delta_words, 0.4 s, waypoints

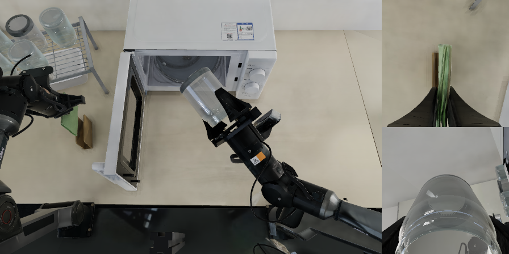R 39 505 259, -62 -22 76, -39 92 -4, 74. L -372 673 329, -4 97 25, 98 0 18, 7. Camera 866, -2 93 38, 100 2 0

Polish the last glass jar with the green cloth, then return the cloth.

R right 0 tipaway 0 close 41 L down 36 near 5 tipnear 3 close 7
